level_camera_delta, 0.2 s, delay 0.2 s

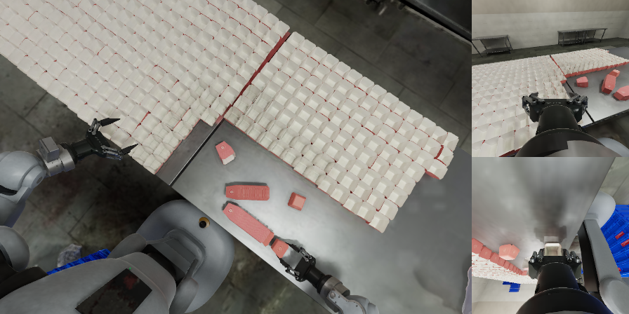R 167 943 -194, -57 71 42, -59 0 -81, 52. L -345 785 205, 65 57 51, 60 3 -80, 102. Camera 975, 0 99 15, 100 0 0

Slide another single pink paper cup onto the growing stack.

R486506513501499501490
